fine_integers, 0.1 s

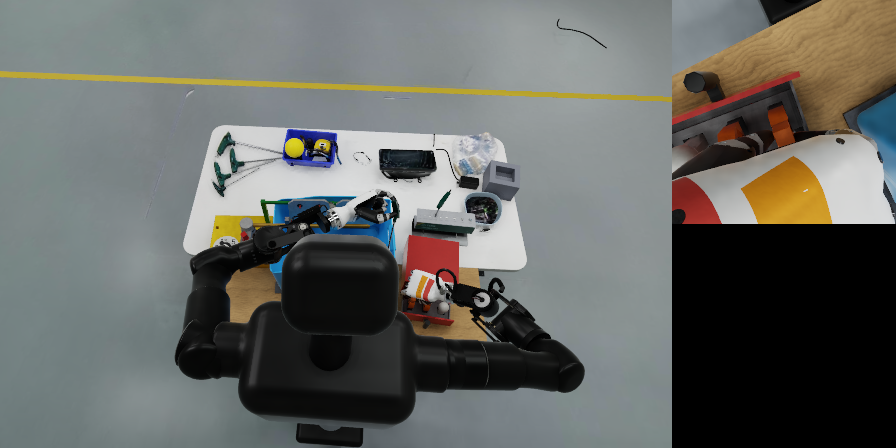R 274 -240 79, -15 17 -97, 43 90 9, 15, tips -40 131 183, -44 170 202, -47 126 145, -65 132 133, -87 137 128. L 406 -149 375, -24 -93 27, 96 -26 -6, 17, tips 36 111 196, 39 165 208, 41 119 149, 61 124 139, 84 127 136. Camera -169 -10 1284, 50 2 -87, 6 -100 2
27357,-23973,7898,-6455,-28765,-2028,1484,-4022,13100,18316,-4428,17004,20217,-4654,12571,14500,-6498,13166,13280,-8736,13677,12834,40619,-14906,37507,11377,9399,-15755,1713,3645,11113,19623,3888,16472,20798,4122,11916,14924,6140,12395,13936,8420,12690,13645

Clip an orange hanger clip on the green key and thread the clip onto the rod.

27372,-23937,7613,-6443,-28763,-2039,0,-4022,13100,18316,-4428,17004,20217,-4653,12571,14498,-6498,13166,13280,-8740,13677,12842,40619,-14904,37516,11388,9383,-15762,0,3636,11051,19630,3888,16482,20799,4122,11916,14924,6140,12395,13936,8421,12690,13647
